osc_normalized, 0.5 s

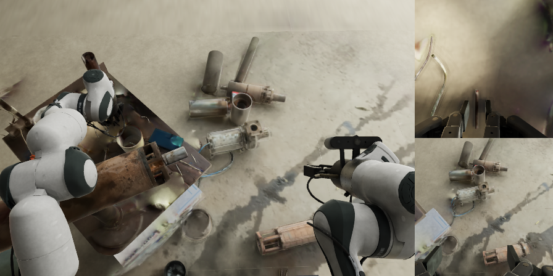R 348 -364 390, 47 1 -88, -2 -100 -2, 89. L 736 372 13, 6 7 -100, 78 -62 0, 26. Camera 71 -13 1158, 44 -3 -90, -3 -100 1

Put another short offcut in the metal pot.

[0.000, 0.000, 0.000, 0.000, 0.000, 0.000, -0.99, 0.000, -0.004, 0.045, 0.005, 0.003, -0.002, 1.00]
